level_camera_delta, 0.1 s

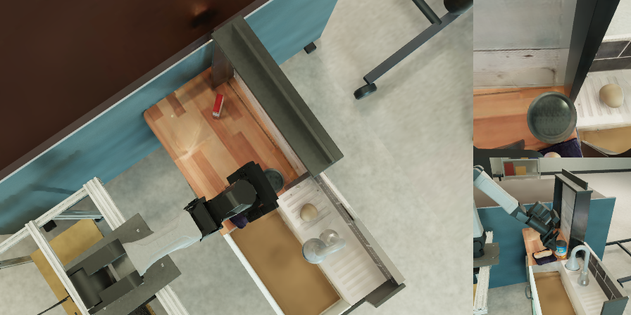R 54 1266 64, 65 66 37, 49 0 -87, 73. Camera 1339, 0 99 11, 100 0 0

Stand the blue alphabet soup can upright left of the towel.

R519505512502500497501
